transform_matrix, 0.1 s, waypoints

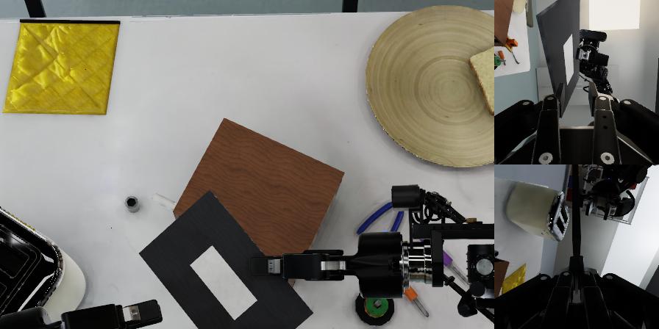R 278 -17 311, 7 98 -20, -20 21 96, 6. L 227 113 313, 22 -98 -2, -3 -3 100, 31. Camera 101 5 1175, 33 -1 -94, -3 -100 0
right matrix: -0.977 -0.204 0.068 0.278 0.024 0.210 0.977 -0.017 -0.213 0.956 -0.200 0.311; gripper: 0.006
left matrix: 0.975 -0.031 0.221 0.227 0.220 -0.032 -0.975 0.113 0.037 0.999 -0.025 0.313; gripper: 0.031

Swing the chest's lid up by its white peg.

right matrix: -0.911 -0.408 0.056 0.278 -0.104 0.358 0.928 -0.019 -0.399 0.840 -0.368 0.307; gripper: 0.000
left matrix: 0.955 -0.254 0.154 0.242 0.101 -0.211 -0.972 0.102 0.279 0.944 -0.176 0.298; gripper: 0.032
